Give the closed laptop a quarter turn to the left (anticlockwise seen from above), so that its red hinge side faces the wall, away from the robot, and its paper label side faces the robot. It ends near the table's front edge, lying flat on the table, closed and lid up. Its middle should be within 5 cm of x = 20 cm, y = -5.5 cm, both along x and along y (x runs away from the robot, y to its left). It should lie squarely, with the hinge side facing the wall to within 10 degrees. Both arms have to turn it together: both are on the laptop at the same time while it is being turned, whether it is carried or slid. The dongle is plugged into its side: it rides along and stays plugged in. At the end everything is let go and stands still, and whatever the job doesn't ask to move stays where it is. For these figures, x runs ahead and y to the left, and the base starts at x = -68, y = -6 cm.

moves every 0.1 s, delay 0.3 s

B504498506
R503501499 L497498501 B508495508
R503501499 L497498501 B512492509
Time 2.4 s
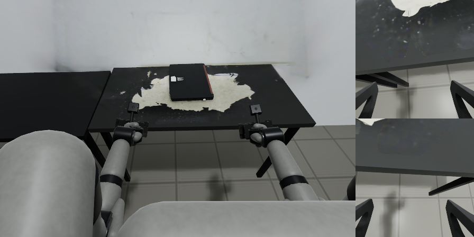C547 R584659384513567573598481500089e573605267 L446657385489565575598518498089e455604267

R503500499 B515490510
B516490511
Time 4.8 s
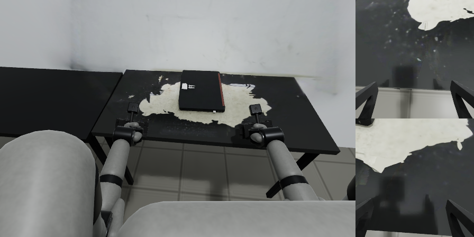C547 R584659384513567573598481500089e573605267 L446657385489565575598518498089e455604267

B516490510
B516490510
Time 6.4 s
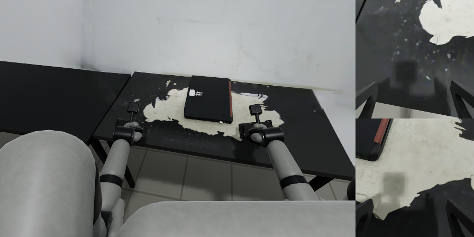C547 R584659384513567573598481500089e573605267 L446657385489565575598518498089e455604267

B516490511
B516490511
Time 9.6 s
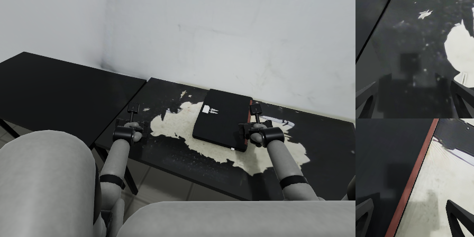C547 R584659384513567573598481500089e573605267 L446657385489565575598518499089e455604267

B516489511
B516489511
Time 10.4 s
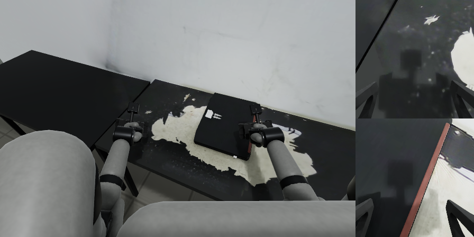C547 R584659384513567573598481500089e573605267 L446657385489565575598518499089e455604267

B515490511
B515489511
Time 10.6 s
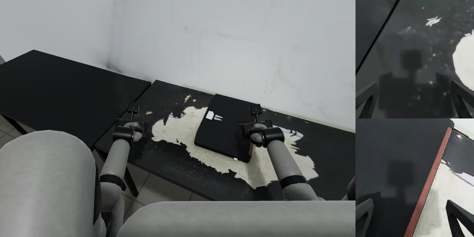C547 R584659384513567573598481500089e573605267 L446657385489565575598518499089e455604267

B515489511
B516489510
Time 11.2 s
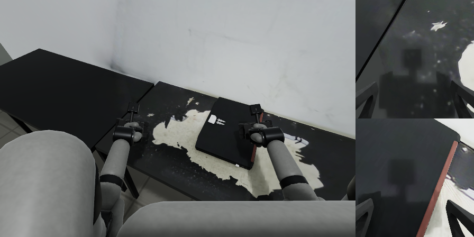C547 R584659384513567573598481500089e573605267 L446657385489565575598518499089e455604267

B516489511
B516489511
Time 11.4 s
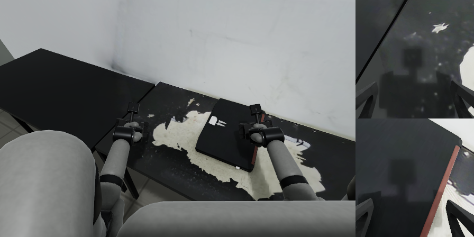C547 R584659384513567573598481500089e573605267 L446657385489565575598518499089e455604267

B515490510
B515490510
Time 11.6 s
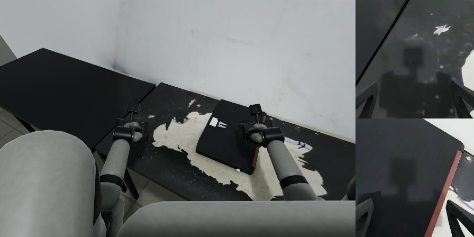C547 R584659384513567573598481500089e573605267 L446657385489565575598518499089e455604267

B515490511
B516489511
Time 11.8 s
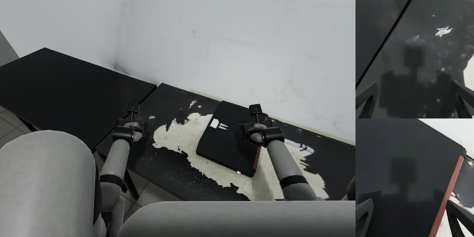C547 R584659384513567573598481500089e573605267 L446657385489565575598518499089e455604267

B516489511
B516489511
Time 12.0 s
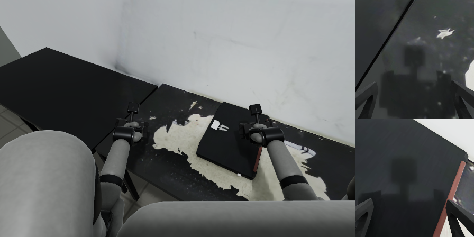C547 R584659384513567573598481500089e573605267 L446657385489565575598518499089e455604267

B516489511
B515489511
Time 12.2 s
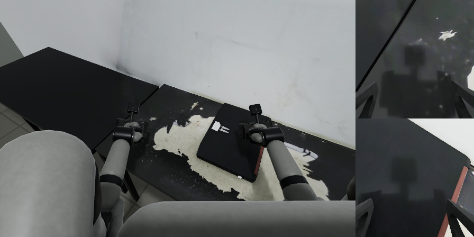C547 R584659384513567573598481500089e573605267 L446657385489565575598518499089e455604267

B515489510
B515489510
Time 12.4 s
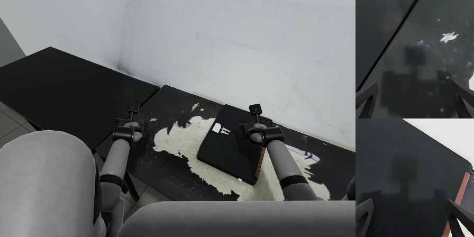C547 R584659384513567573598481500089e573605267 L446657385489565575598518499089e455604267

B516489511
B516490511
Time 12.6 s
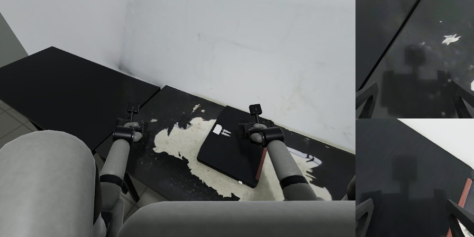C547 R584659384513567573598481500089e573605267 L446657385489565575598518499089e455604267

B516490511
B516490511
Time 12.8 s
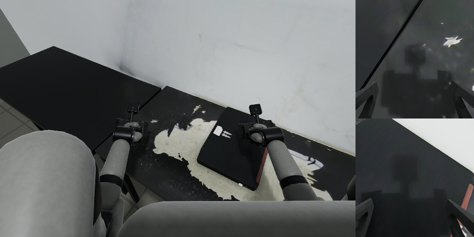C547 R584659384513567573598481500089e573605267 L446657385489565575598518499089e455604267

B516490511
B516490511
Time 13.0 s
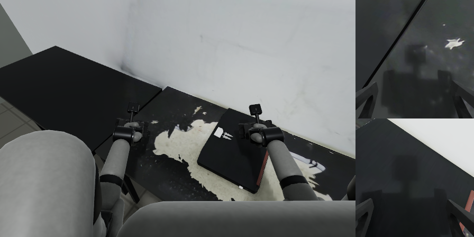C547 R584659384513567573598481500089e573605267 L446657385489565575598518499089e455604267

B516490511
B516490511
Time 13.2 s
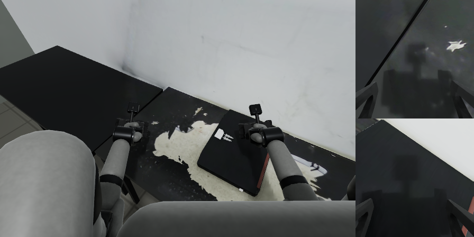C547 R584659384513567573598481500089e573605267 L446657385489565575598518499089e455604267

B516491510
B512493507
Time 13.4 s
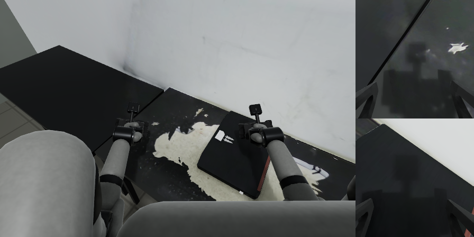C547 R584659384513567573598481500089e573605267 L446657385489565575598518499089e455604267

B508496504
hold
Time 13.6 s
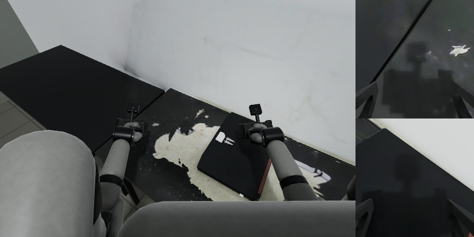C547 R584659384513567573598481500089e573605267 L446657385489565575598518499089e455604267

hold
hold
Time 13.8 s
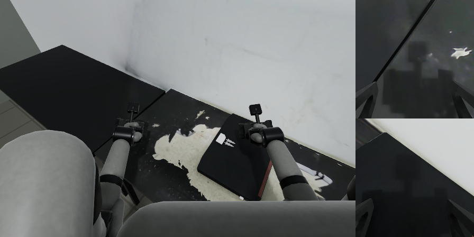C547 R584659384513567573598481500089e573605267 L446657385489565575598518499089e455604267

hold
R504501496499502502460 L512501496498503499460
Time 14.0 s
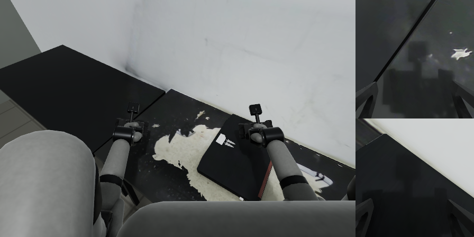C547 R584659384513567573598481500089e573605267 L446657385489565575598518499089e455604267

R508501492499504505460 L524503493496506497460
R512502488498506507460 L535504491495509496460
R511505485497506508460 L538507488494510496460
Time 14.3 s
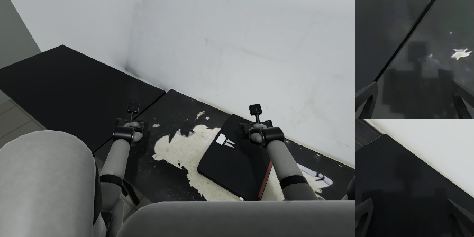C547 R584659384513567573598481500082e573605267 L446657385489566575598518498082e455604267

R510505485497506509461 L537506487494510496462
R506504489498504506477 L525504491496507497478
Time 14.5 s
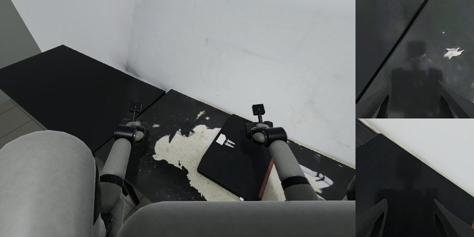C547 R587659382514568572599483496047e573605266 L451657384494567574598516494047e455604266

R506504490498504506500e492504495 L525504492496507497500
R508504488498506508500e491505495 L532505489494509496500
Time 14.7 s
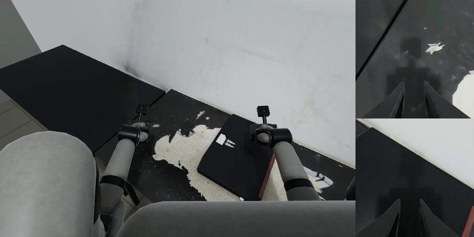C547 R590660379514570570599488493013e573606265 L459658382500570571598513487013e455604266

R511504486498507509500 L539504488494510495500
R505503490499504506500 L525502492497507497500
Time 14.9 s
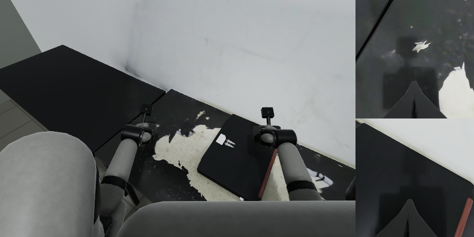C547 R592660377513571569599492490000e573606264 L463658380505572569598511482000e454604265

R505503490499504506500 L525502492496507498500
R506503488498505508500 L531503490495509497500
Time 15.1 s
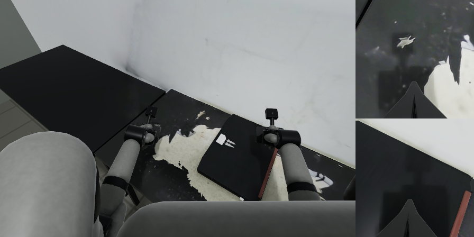C547 R594661375513573567599496485000e571607263 L471660377511575565597507475000e454604265

R511503486497507509500 L539503490494510495500
R505503491498504506500 L525501493496506497500
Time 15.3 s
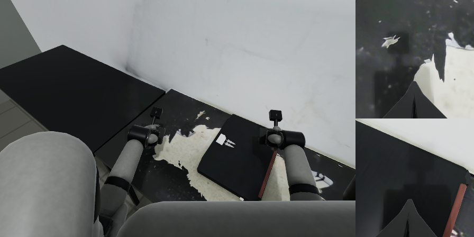C547 R596661373512574566598499482000e571607262 L475661376516576563596504471000e454604265

R504503491499504506500 L525501493496507497500
R506503488499505508500 L534504490495509496500
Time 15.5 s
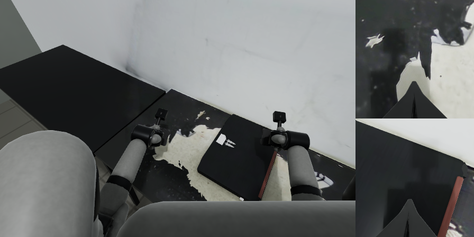C547 R599661370512576564597504478000e571608262 L482662374521578559594501465000e454604266

R511504486498507509500 L540504489494510495500
R505503491499504507500 L527502492496506497500
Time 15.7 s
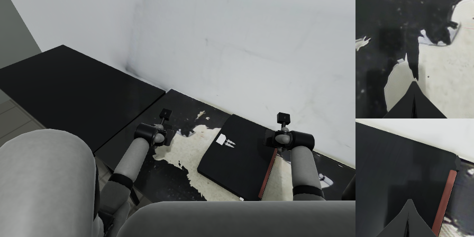C547 R600662369511577563597507475000e570608261 L486661373525579556592499461000e455603267

R504502492499504507500 L527501493496507497500
R507503488498505508500 L532503490495509496500
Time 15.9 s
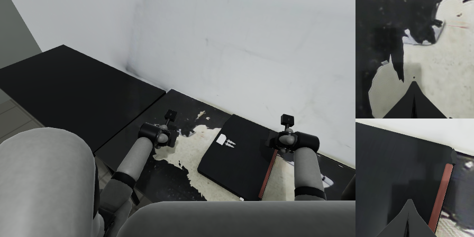C547 R603662366510578561595511471000e570608261 L493663371531580552589495455000e455603268

R510503487498506508500 L537503489494510496500
R505502492499504506500 L527501492496506497500
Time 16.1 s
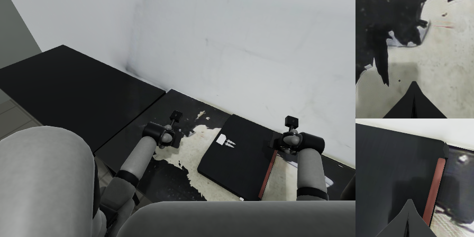C547 R604663364508579560594515468000e570608261 L498663369535580548587492452000e456603269

R502502495499503506500 L523499494497505497500
R503502494499503506500 L521501493496506497500
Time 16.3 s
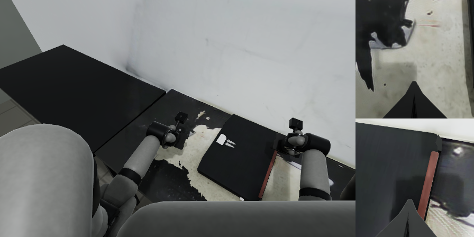C547 R607663361507581559591518464000e569608261 L505664367540581543584488446000e457602271

R505500495500504505500 L521502493496506498500
R502499497500503504500 L517500495497504498500
